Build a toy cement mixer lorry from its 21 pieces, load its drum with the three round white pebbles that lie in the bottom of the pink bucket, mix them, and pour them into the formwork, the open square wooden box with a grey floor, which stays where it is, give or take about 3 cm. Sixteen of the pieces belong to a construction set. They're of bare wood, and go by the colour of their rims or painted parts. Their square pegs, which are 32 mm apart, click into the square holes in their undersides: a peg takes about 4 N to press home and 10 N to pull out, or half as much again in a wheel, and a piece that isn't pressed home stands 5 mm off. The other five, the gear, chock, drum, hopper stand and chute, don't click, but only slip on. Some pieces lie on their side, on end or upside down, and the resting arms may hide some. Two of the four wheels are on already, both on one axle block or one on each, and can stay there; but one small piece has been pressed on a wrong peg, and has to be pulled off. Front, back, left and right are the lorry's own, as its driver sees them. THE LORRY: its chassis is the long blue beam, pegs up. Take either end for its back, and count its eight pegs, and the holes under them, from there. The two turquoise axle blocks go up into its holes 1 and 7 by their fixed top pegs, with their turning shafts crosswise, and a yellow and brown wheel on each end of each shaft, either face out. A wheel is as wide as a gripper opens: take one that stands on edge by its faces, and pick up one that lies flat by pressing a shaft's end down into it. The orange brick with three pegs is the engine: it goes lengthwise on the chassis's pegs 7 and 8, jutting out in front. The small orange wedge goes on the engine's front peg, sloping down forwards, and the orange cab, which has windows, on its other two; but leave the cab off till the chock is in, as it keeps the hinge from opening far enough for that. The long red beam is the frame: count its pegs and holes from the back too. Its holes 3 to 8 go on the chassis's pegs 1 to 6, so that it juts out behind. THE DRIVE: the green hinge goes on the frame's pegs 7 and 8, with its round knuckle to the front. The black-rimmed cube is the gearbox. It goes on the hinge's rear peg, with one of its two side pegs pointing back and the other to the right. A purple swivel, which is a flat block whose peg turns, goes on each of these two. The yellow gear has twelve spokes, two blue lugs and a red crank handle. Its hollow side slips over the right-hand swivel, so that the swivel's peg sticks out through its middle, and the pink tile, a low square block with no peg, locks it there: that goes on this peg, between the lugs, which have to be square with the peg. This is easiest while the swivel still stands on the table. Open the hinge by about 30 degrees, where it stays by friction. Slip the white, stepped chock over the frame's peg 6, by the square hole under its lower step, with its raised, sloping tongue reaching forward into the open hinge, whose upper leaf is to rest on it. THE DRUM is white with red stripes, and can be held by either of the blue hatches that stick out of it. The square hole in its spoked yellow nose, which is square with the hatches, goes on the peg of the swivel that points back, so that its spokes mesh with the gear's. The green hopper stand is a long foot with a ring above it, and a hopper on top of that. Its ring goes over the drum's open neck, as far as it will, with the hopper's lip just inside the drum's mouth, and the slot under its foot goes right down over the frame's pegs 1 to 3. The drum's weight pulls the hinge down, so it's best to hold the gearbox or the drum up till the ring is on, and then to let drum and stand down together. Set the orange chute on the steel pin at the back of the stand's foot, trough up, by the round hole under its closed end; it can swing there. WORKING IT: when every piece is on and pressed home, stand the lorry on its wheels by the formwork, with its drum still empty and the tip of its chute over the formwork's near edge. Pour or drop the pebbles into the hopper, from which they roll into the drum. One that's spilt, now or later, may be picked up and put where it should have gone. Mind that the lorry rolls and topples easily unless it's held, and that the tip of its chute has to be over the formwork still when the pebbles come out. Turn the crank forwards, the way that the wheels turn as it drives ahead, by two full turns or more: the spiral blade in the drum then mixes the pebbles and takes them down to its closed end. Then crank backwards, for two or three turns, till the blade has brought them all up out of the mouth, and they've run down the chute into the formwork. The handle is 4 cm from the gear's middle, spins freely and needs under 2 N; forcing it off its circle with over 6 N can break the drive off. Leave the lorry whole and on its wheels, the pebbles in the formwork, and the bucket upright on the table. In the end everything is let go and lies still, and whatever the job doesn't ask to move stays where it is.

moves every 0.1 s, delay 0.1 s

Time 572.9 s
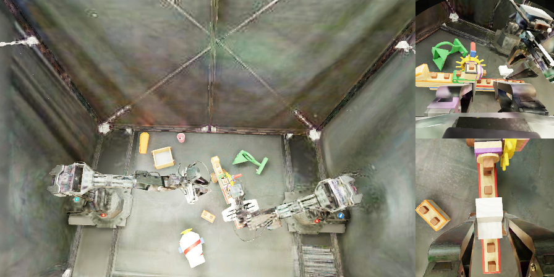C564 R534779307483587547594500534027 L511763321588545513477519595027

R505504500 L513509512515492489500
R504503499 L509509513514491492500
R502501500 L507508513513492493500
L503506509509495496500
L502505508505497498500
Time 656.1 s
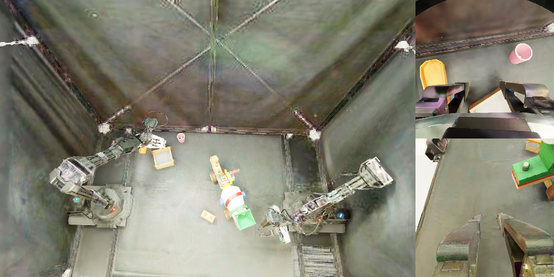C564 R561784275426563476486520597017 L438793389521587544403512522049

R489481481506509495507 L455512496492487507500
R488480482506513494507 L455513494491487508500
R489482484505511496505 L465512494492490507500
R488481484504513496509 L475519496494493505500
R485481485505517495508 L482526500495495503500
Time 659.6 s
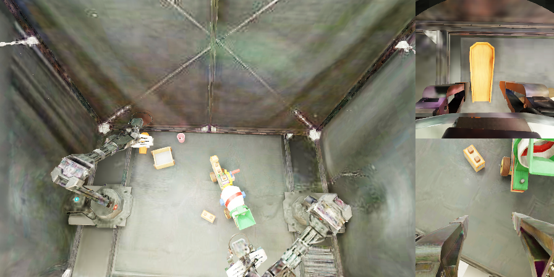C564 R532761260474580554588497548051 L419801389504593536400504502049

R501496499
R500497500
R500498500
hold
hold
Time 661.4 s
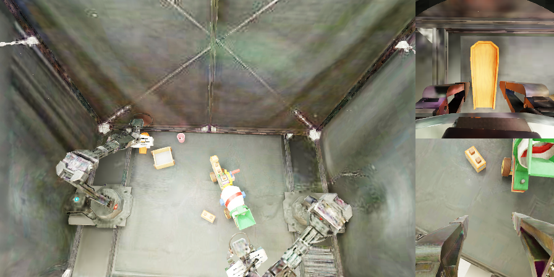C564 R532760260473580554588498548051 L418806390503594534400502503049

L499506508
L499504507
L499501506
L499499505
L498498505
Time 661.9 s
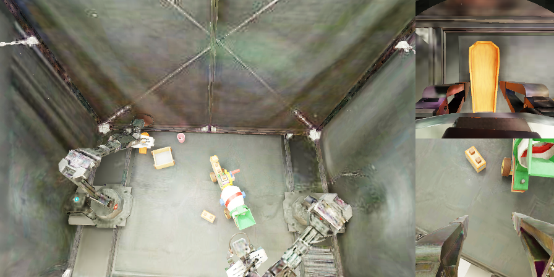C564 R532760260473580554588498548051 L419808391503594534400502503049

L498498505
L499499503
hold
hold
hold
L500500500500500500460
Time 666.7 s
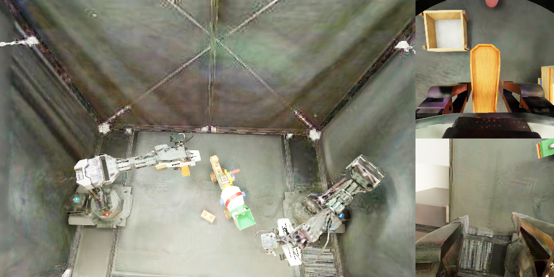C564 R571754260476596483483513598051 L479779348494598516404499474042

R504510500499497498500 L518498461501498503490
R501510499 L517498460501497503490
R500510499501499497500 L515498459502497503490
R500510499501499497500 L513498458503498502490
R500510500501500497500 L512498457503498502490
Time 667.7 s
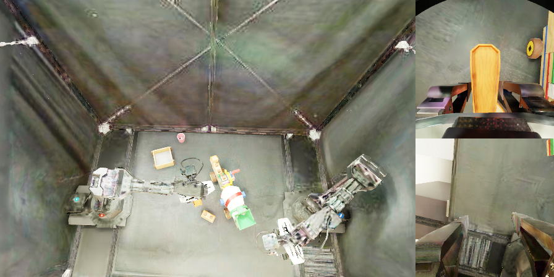C564 R572757260479596481480514597051 L491779312486597521408495461042

L501498457504498502490
L500498456505497502490
L497497456505497501490
L496498456505498501490
L495500457505498501490
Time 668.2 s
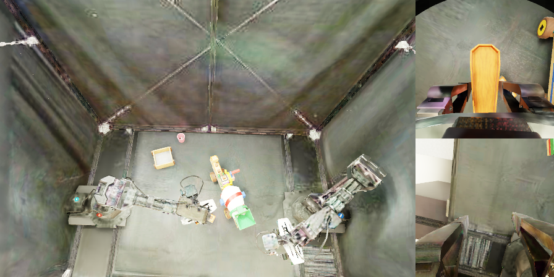C564 R572757260479596481480514597051 L492780294483595526411496455041

L494503458505498501490
L493504464505499500490
L494516473504499500490
L496526480
L497528486
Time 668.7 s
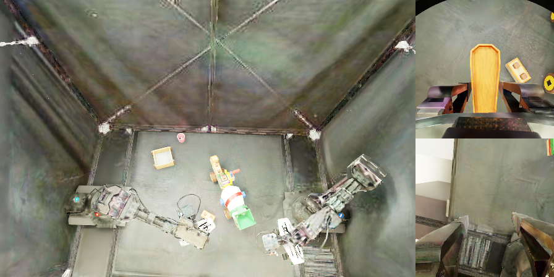C564 R572757260479596481480514597051 L491786279483594530412499452041

L495530491502500501490
L494529494
L494526496
L494522497
L494513497
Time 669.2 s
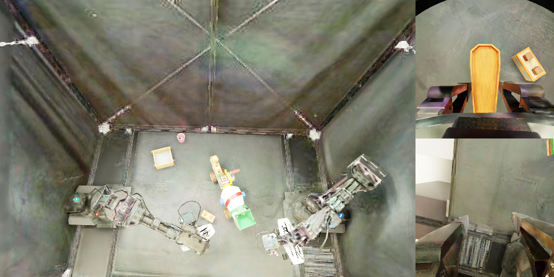C564 R572757260479596481480514597051 L491798277482593531413500451041

L494510498
L494510499
L494510499
L494508499
L493508499
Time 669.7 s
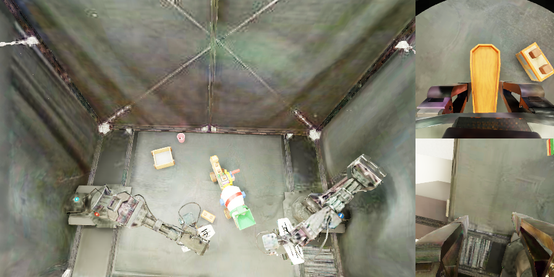C564 R572757260479596481480514597051 L491802277482593531413500451041

L494508499
L494508499
L494504499
L494501499
L494500499
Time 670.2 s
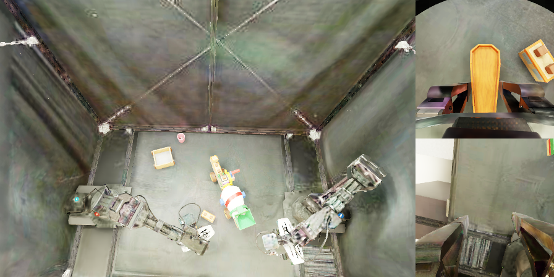C564 R572757260479596481480514597051 L490806277482593531413500451041

L494499499
L494499498
L495498499
L497498500
L499498501
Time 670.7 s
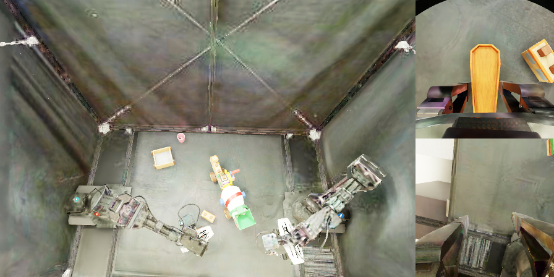C564 R572757260479596481480514597051 L489806276481593532412499452041

L500497500
L501498500
L501498500
L501497499
L501497500
L501497499
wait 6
L501502500
L501504501
L501506501
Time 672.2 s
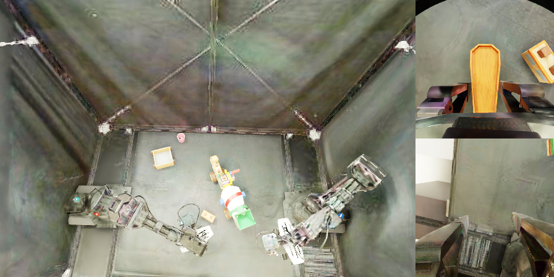C564 R572757260479596481480514597051 L489806276482593532412499452041

L501507502
L500508502
L499510503
L499511504
L498513504
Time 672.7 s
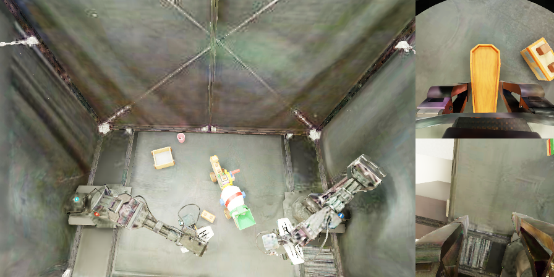C564 R572757260479596481480514597051 L490806276483594531412500452041

L497513503
L497512504502499502490
L497511504502499502490
L497510504502499503490
L497510504501500503490
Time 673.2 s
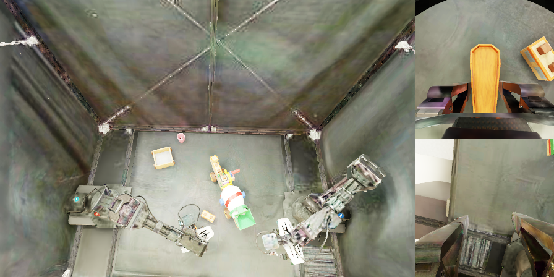C564 R572757260479596481480514597051 L490807276483593531413501451041

L498509503
L499506502
L499505502
L500500500500500500490
L500500500
L500499501
hold
L500499501500500500514
L500500501500500500512
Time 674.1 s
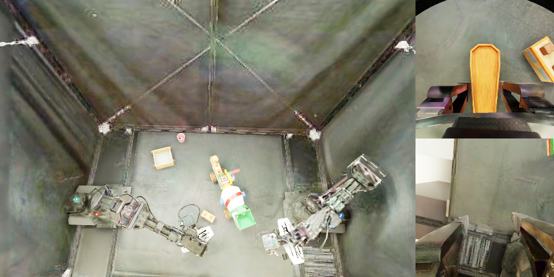C564 R572757260479596481480514597051 L490808276482593532413500451042

L500500501500500500510
hold
hold
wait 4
L502489495
L503478491500501500500
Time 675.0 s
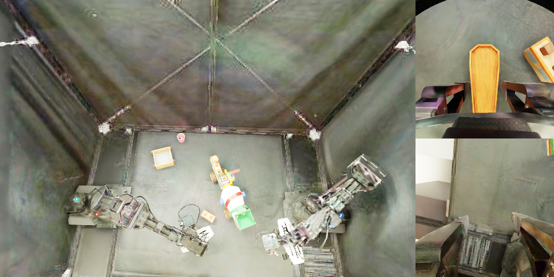C564 R572757260479596481480514597051 L489808276482593532413500451051

L504470488498504500500
L503467488496508499500
R485498500503507500500 L499464489493513499500
R470496499506514499500 L496464492492516499500
R473494499505512500500 L496473494494511498500
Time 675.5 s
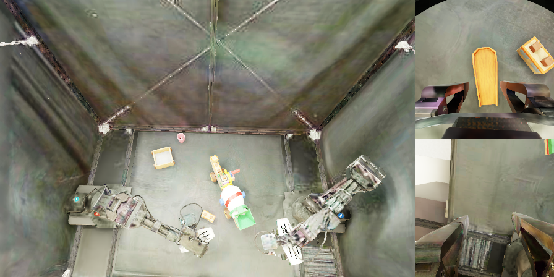C564 R569757260479597487487511599051 L489797275483594529407495464051

R469494499504513501500 L494476496494512499500
R463493499505516502500 L492474496493516499500
R471494499504512502500 L494478496495512499500
R469495499504513502500 L493477497495512498500
R463495499504516503500 L490476498494516499500
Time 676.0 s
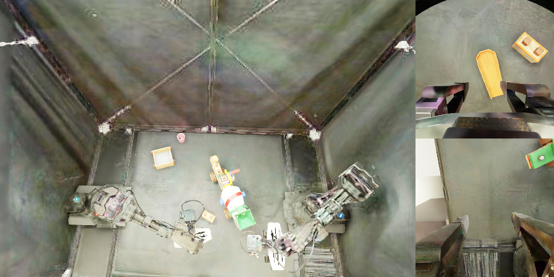C564 R557757259478597498507503600051 L486790274488596525402492482051

R470495500503513503500 L492479497495512498500
R468497502504513503500 L492479497495512498500
R463498501505516504500 L489478498494516499500
R470497501503512503500 L492481498495512498500
R469498502503513504500 L491481498495513498500
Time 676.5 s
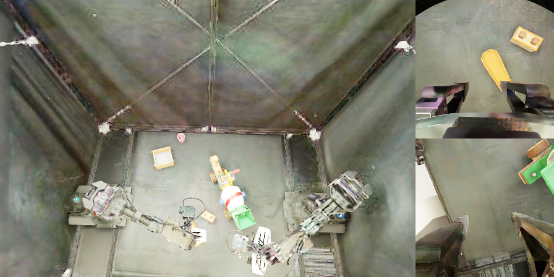C564 R543759259477597510528496596051 L482782274493598520400492505051

R463499502504516505500 L489480499495516498500
R471498503504512504500 L492483499496512498500
R469499504504513505500 L491483499496512497500
R464500504504516507500 L488482499495516497500
R471500505504512505500 L491484499496512498500
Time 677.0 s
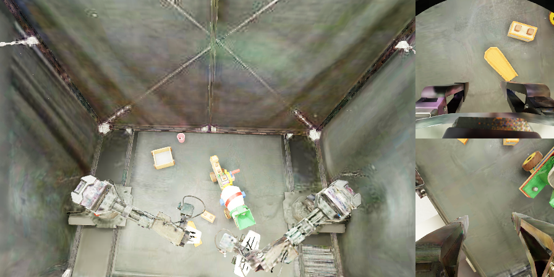C564 R531762260476594522548492587051 L477776275498599515404494527051

R469501505504513506500 L490484499496513497500
R465502506504516508500 L487483500496516497500
R472500505503512506500 L491486500497512497500
R472502507504512506500 L491486501497512497500
R468507506504514508500 L488487500497515497500
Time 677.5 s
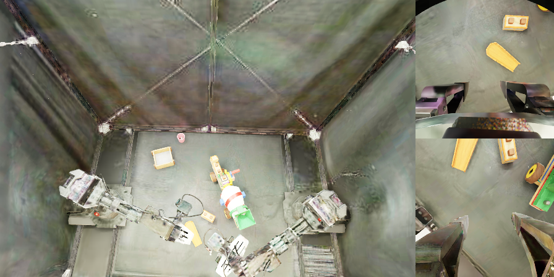C564 R519767261475591533563490577051 L473770275503599510411498546051

R473506506504512507500 L490488500497513497500
R474510506503510507500 L491489500498512497500
R473514505503510508500 L490489500498513497500
R472517505503510508500 L490489500497513497500
R473520505503510508500 L490489499497514497500
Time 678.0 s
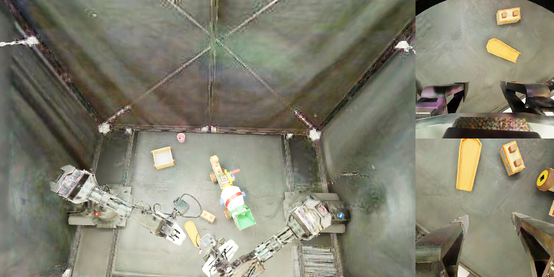C564 R510776262476587542575490565051 L468766276508600506422502562051

R474522506503510508500 L489490500498514497500
R475522506503509508500 L489490501498513496500
R476522507503509509500 L489490501498514496500
R476523508503508509500 L489491501498515496500
R478519508502507508500 L490492501498513497500
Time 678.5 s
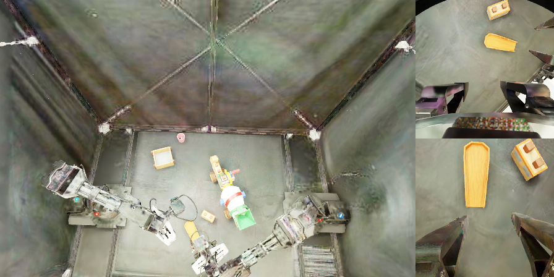C564 R500793264475582551585494553051 L462762278514599501439508579051

R481518512501505506500 L488492502498515496500
R483516514501504505500 L487493502499516495500
R486508512501503505500 L491494501499512496500
R490498507500501504500 L490494500499513496500
R493490503500501504500 L487495501499517495500
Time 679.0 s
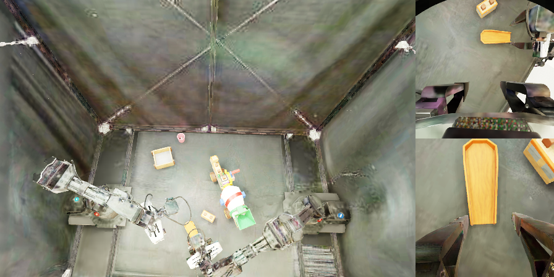C564 R496804268475581553587495548051 L457759279518598496457512589051

R494487501500500504500 L491496500499512496500
R495488502500501503500 L492496500499511496500
R496488501 L492497500500512496500
R495487501500501503500 L492497500500512496500
R495489501 L496498499500508497500
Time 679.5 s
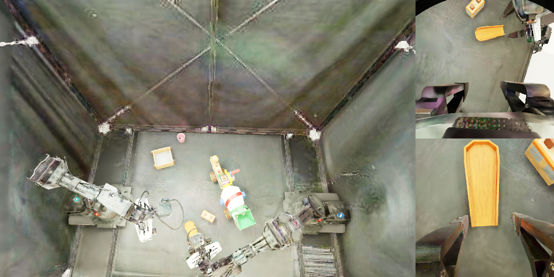C564 R495803269474580554587496548051 L451756280524597491478514597051

R496490500 L497499499500507498500
R498492500 L496499499500508497500
R498493500 L495499499500509497500
R498494499 L495499499500509497500
R499494500 L496499498500507497500
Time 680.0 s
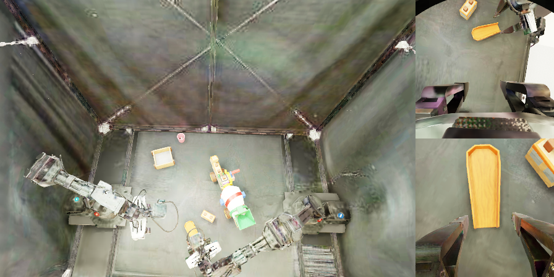C564 R494802269473580554588497548051 L448755281527596489491514599051

R499496500 L499500498499504499500
R500498500 L501501497
L502501497
L503501498
L503501498
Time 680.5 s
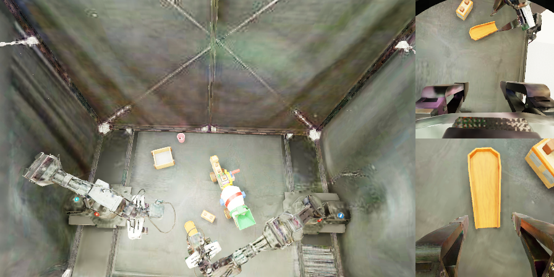C564 R494801269473580554588498548051 L447755281527595487494515599051

L503501497
L502501498
L502501498
L502500499
hold
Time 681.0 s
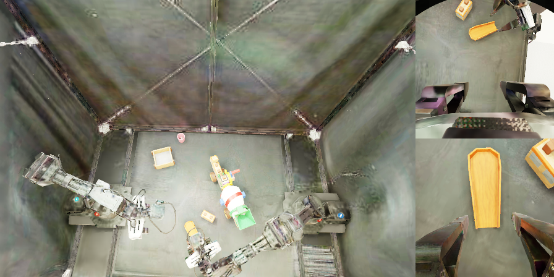C564 R494801269473580554588498548051 L448756281527595487494515599051

hold
hold
L501498499
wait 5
R499503502497499500500
R497504504495500501500
R496508506495500501500
R496511509496500500500
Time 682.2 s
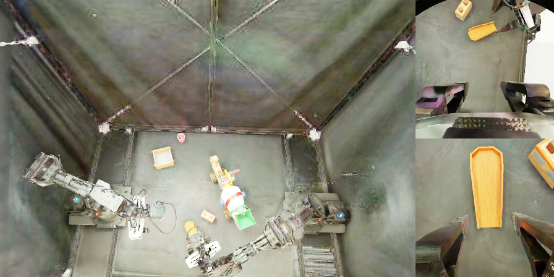C564 R493802269471582550588501548051 L448755281527595487494515599051

R498509505
R498508505
R498508505
R497509505
R498511507
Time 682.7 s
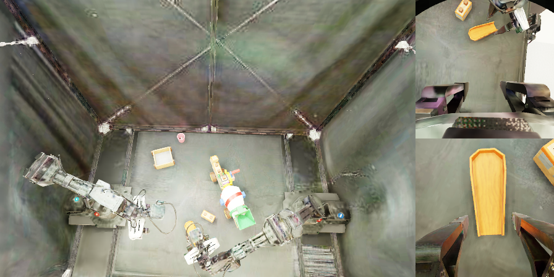C564 R492804271471583548587503548051 L448755281527595487494515599051

R498513506
R499516506
R500516506
R501516504
R502516504
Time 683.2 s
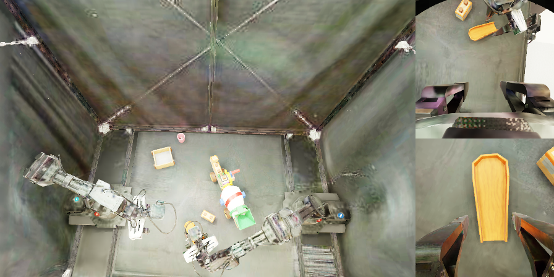C564 R490804272470583547587505548051 L448755281527595487494515599051

R503515504
R502513503
R502513503
R502510503
R502507502
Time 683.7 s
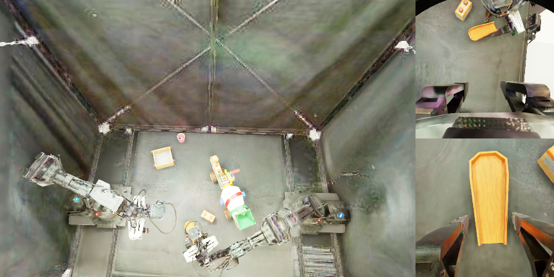C564 R491807273471583548588503548051 L448755281527595487494515599051

R500503501
R501502500
hold
hold
R500501501500500500460
